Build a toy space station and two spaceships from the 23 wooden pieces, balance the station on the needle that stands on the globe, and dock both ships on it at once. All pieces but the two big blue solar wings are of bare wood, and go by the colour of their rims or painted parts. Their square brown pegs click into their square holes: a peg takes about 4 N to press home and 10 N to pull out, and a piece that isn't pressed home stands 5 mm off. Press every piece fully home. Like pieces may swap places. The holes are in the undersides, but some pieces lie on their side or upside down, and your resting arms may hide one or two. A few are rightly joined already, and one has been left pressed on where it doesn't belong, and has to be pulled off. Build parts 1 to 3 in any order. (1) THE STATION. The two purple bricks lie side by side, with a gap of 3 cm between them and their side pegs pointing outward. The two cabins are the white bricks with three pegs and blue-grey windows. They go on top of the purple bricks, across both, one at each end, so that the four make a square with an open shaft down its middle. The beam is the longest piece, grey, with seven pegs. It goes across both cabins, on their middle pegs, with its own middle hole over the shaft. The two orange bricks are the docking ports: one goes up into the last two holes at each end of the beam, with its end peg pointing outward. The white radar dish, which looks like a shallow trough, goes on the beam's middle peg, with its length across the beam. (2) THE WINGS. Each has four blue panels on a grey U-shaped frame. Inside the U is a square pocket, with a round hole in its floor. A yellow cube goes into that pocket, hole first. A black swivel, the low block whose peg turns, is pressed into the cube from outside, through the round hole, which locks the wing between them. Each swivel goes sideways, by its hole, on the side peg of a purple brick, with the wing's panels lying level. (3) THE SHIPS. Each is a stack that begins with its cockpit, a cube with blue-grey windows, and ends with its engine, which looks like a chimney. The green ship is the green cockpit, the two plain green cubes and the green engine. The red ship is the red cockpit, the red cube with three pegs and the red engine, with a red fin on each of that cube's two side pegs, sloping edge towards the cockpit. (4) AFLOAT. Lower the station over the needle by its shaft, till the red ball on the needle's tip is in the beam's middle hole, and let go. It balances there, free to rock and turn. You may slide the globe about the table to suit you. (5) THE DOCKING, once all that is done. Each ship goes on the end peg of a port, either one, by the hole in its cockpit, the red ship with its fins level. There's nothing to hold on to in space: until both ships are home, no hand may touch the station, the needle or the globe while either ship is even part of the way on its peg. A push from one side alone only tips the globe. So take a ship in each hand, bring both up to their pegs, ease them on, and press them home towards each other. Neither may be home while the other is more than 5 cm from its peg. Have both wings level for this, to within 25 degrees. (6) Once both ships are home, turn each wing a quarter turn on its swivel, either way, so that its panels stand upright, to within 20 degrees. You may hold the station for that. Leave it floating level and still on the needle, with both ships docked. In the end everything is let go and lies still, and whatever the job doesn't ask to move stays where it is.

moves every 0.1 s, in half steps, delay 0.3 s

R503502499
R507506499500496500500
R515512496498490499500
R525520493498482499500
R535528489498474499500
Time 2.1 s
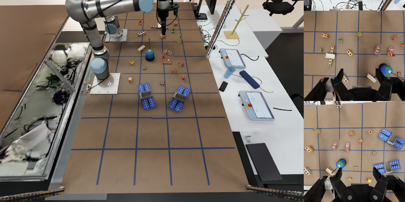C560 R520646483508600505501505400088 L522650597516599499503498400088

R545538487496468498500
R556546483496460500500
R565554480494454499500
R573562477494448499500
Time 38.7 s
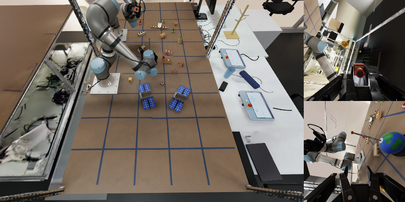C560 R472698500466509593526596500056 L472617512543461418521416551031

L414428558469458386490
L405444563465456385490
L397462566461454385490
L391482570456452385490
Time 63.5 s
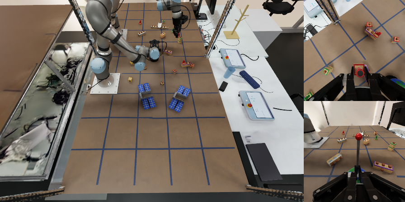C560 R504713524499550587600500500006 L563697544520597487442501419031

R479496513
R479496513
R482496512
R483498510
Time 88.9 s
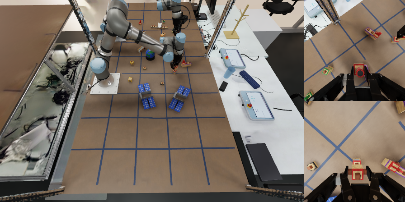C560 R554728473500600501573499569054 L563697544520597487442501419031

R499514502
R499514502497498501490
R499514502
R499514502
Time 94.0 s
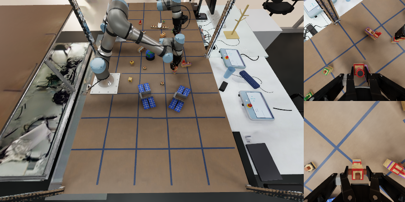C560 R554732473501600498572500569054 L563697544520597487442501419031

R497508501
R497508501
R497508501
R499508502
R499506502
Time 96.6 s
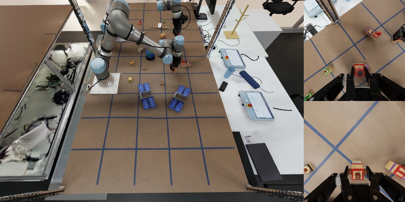C560 R554735473501600498572500569054 L563697544520597487442501419031

hold
R500502500
R500500500
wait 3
R500500500500500500524
R500500500500500500524
R500500500500500500524
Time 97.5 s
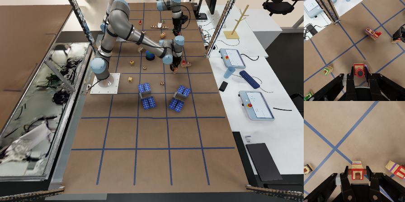C560 R554735473501600498572500569054 L563697544520597487442501419031

R500500500500500500524
R500500500500500500524
R500498500500500500510
hold
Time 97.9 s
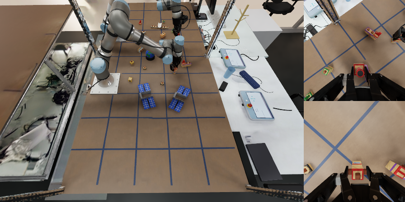C560 R554736473501600498572500569061 L563697544520597487442501419031

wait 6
R502462501
R502428501
R502430501
R500444500
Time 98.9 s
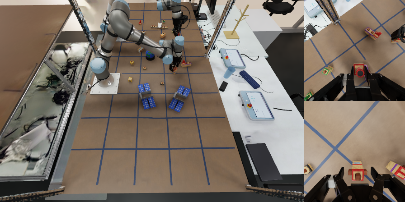C560 R554736473501600498572501569078 L563697544520597487442501419031

R499466502
R499482502
R499492502
R500496500
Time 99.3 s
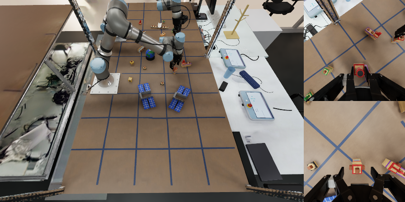C560 R554728473501600498572500569078 L563697544520597487442501419031

hold
hold
hold
hold
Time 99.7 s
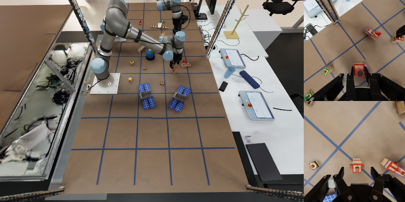C560 R554727474501600498572500569078 L563697544520597487442501419031

R504490500
R515458500
R530412500
R541354501
R545298502
R539250502502500501500
R525294502
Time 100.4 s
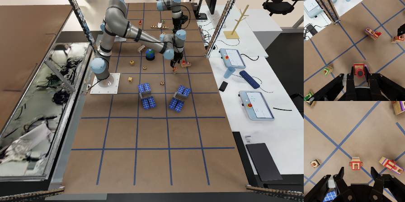C560 R555722474501600498572500569078 L563697544520597487442501419031

R508272501
R491260500504500502500
R474242500
R474294500
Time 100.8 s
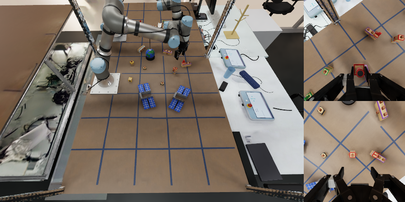C560 R561697474501600499572500569078 L563697544520597487442501419031

R463304499
R459332499
R461364498
R470406498
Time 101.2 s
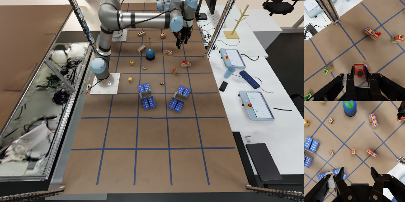C560 R559669474501600500572500569078 L563697544520597487442501419031

R481444498
R489470500
R496486500
R498494499
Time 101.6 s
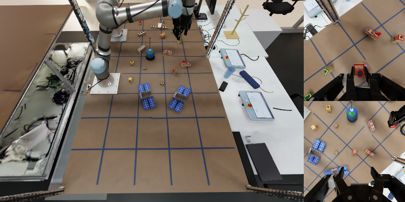C560 R555652474501600500572500569078 L563697544520597487442501419031

hold
hold
hold
hold
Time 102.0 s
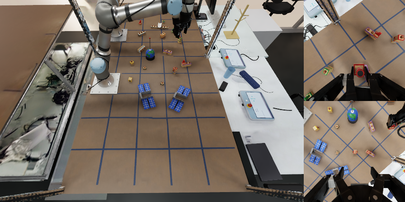C560 R554649474500600500572500569078 L563697544520597487442501419031

L502510461500502500490
L503540364499510502490
L491580236499520502490
L489576255500520500490
L487562305500516500490
L461586249500520500490
L466568308500514500490
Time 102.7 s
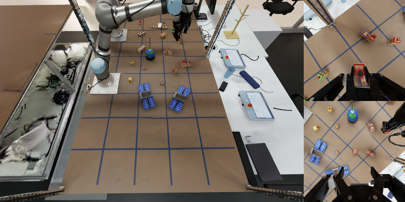C560 R554649474500600500572500569078 L564701531519597486439500421031

L437592248498520499490
L447572307500514500490
L442570318500514500490
L456550376500510500490
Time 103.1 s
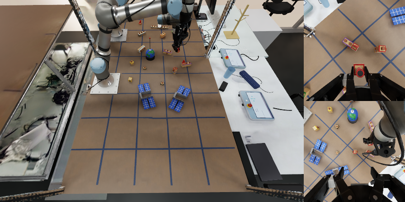C560 R554649474500600500572500569078 L561710503518597484433500426031

L470534419500506500490
L482520455
L490510478
L496506489
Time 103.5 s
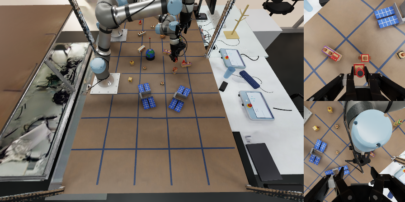C560 R554649474500600500572500569078 L554718481517597483429500430031

L498502495
hold
hold
hold
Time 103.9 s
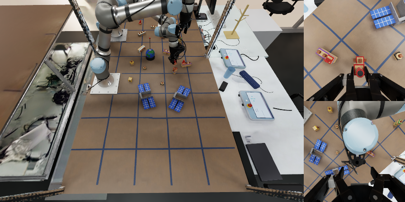C560 R554649474500600500572500569078 L552720477516597483428500431031

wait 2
L504504495
L507510490
L509514484
L510516482
L508518482
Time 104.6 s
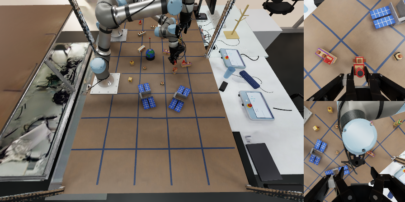C560 R554649474500600500572500569078 L553720477517597483428500431031

L508516482
L507516483
L507514483
L506512485
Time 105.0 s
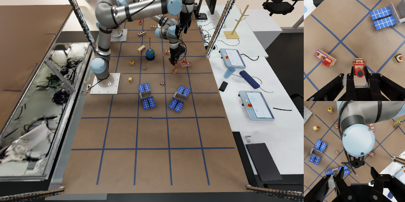C560 R554649474500600500572500569078 L554722475517597483428500431031

L505512489
L502510494
L502508496
L500506500
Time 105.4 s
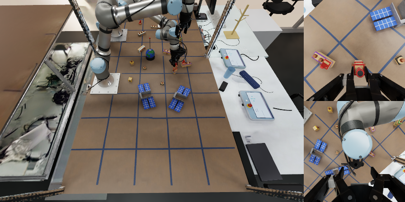C560 R554649474500600500572500569078 L555723473517597483428500431031

L500506500
L498504499
L500504500
L498506499
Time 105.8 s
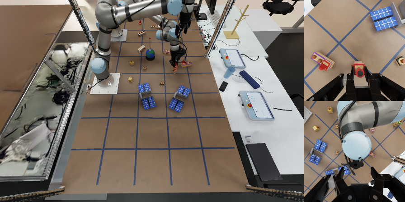C560 R554649474500600500572500569078 L555724472517597483428500431031

L498506499
L498506499
L497506501
L499504502
L499504502
hold
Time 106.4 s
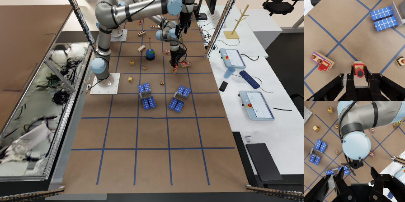C560 R554649474500600500572500569078 L555725472517597483428500431031

L500502500
hold
L500504500
L500506500
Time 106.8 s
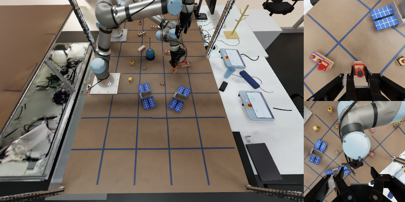C560 R554649474500600500572500569078 L555726472517597483428500431031

L500506500
L500506500
L500506500
L500506500
L500506500
L500506500
L500506500
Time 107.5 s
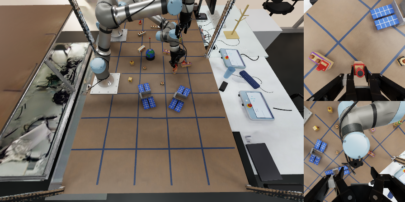C560 R554649474500600500572500569078 L555727472517597483428500431031

L500504500
hold
hold
L500502500
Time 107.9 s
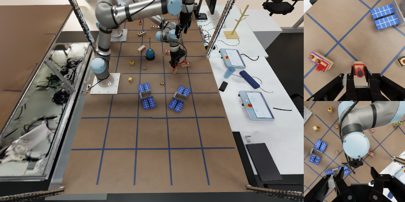C560 R554649474500600500572500569078 L555727472517597483428500431031

hold
L500502500
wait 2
L500500500
L500502500
hold
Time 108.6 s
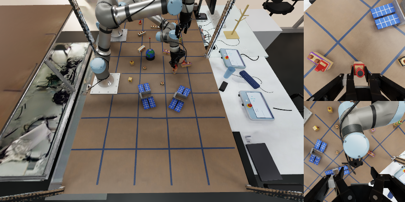C560 R554649474500600500572500569078 L555728472517597483428500431031

hold
hold
L500504500
hold
L500504500
L500504500
L500504500
L499506502
L499506502
L499506502
L499506502
L499506502
L500500500
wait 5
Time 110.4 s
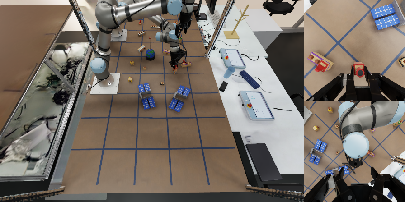C560 R554649474500600500572500569078 L555728472517597483428500431031

L500500500500500500525
L500500500500500500525
L500500500500500500525
L500500500500500500525
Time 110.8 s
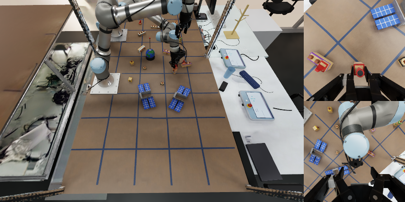C560 R554649474500600500572500569078 L555728472517597483428500431031

L500500500500500500521
L500500500500500500506
hold
hold
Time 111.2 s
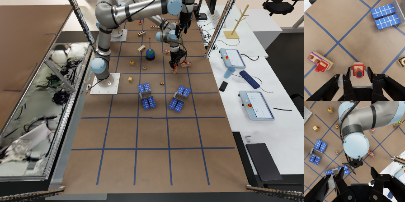C560 R554649474500600500572500569078 L555728472517597483428500431053

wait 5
L497476503
L495450507
L492426509
L491404511
L492420508
L496440505
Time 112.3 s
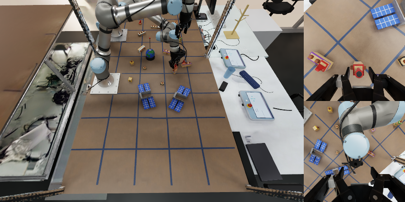C560 R554649474500600500572500569078 L555727472516597483428500431055

L498462504
L499478502
L502486501
L502494501
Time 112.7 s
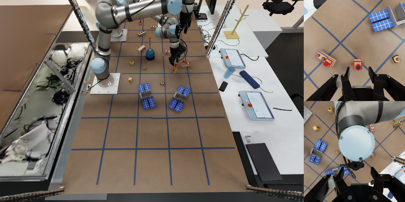C560 R554649474500600500572500569078 L554718473516597483428500431055

hold
L500504500
L500506500
L501506498
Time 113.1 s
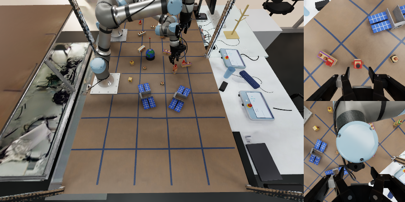C560 R554649474500600500572500569078 L554715474517597483428500431055

L500506500
L500506500
L500506500
L498506499
L498506499
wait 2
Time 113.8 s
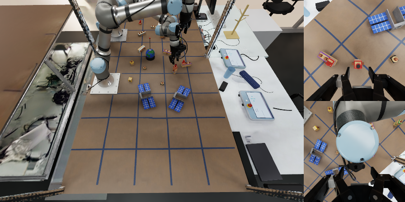C560 R554649474500600500572500569078 L554715473517597483428500431055

hold
hold
hold
R500500476
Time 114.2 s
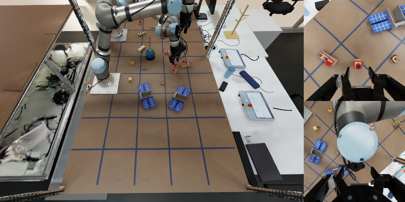C560 R554649474500600500572500569078 L554716474517597483428500431055

R501500433
R500500410
R499496421
R499496443
R498496469
R500496485
R501496494
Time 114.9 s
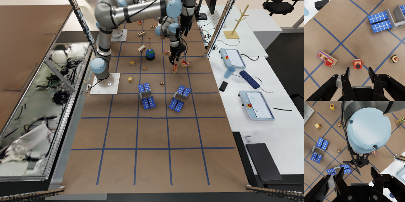C560 R554650465500600500572500569078 L554716473517597483428500431055

R500496496
R501496498
hold
hold
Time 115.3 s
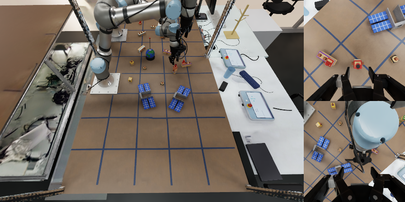C560 R554649463500600500572500569078 L554716473517597483428500431055

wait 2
L507498514
L527496549500494500500
L552496606502488501500
L580496677504480502500
L604494752506472502500
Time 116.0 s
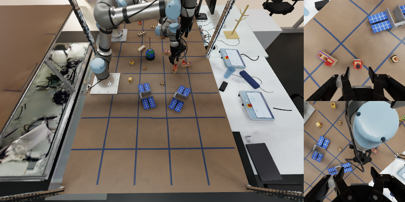C560 R554649462500600500572500569078 L554715474517597483428500431055

L584494718504476502500
L588494774505470504500
L561496710503476503500
L561496780505468504500
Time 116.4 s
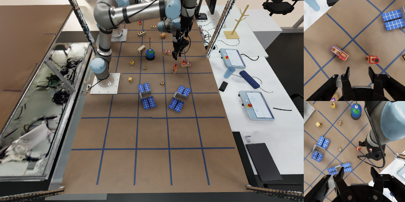C560 R554649462501600500572499569078 L563715492518597485433501426055

L543498717503476503500
L537498800504466506500
L522500734505474504500
L508502818504464506500
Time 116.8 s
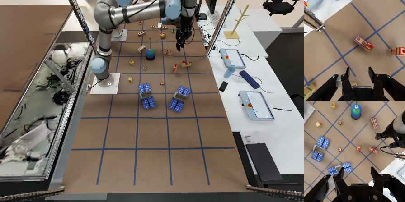C560 R554649462501600500572499569078 L572714521518598489442501418055

L499502748504472506500
L472504826504462506500
L470504753504470506500
L435508825503460508500
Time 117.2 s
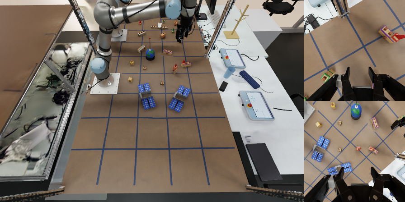C560 R554649462501600500572500569078 L576713554517598493453502412055

L442508749502470505500
L396512815503460508500
L411510738501468507500
L360516792502458510500
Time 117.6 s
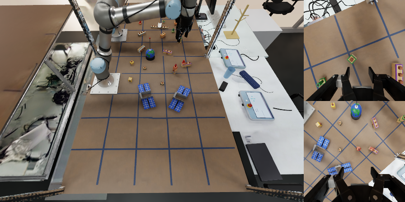C560 R554649462501600500572500569078 L572713589516599496466502406055

L384514720501468507500
L331520762500458509500
L364518696499468506500
L310526727499458508500
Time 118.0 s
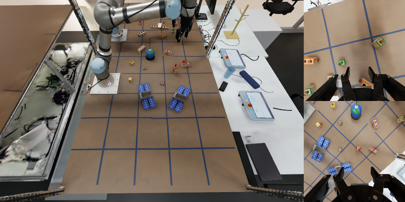C560 R554649462500600500572500569078 L561714622513599500481502402055

L349522667499468506500
L296528688499460508500
L339524635499470506500
L292532647499462508500
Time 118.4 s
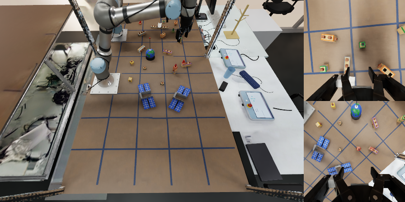C560 R554649462500600500572500569078 L543716650510599501496502400055

L255540642499456508500
L295534609497462507500
L272540597497458507500
L269544574495458507500
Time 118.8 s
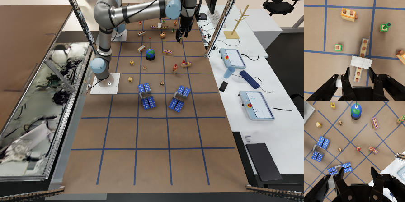C560 R554649462500600500572500569078 L521719669507600503511502401055

L261548557495456507500
L270550537495458507500
L296548518495462507500
L335542502496468505500
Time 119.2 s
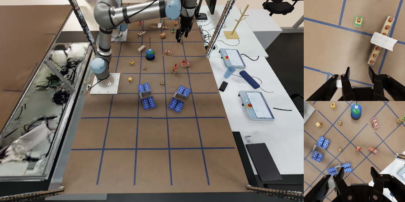C560 R554649462500600500572500569078 L494723683503600502528501404055

L382532496497476503500
L424522493497486503500
L457514494499492502500
L477508497
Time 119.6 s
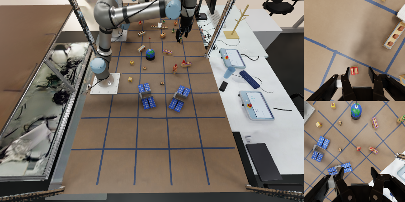C560 R554649462500600500572500569078 L469728687501600501544500410055

L488506497
L494504498
L496504498
L499502497
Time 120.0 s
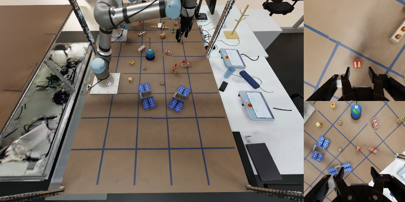C560 R554649462500600500572500569078 L462730686500600500548500412055

L499502497
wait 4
L499508502500498500500
L499514502500494500500
L497522503500492500500
L497526503500490500500
L496530505500488500500
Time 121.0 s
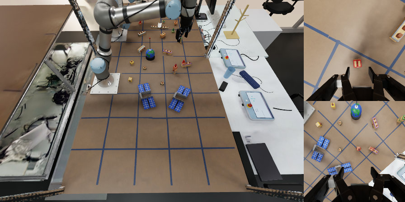C560 R554649462500600500572500569078 L461731686500600500548500412055

L496530505498488499500
L497534503498490499500
L497536501498494499500
L497538501
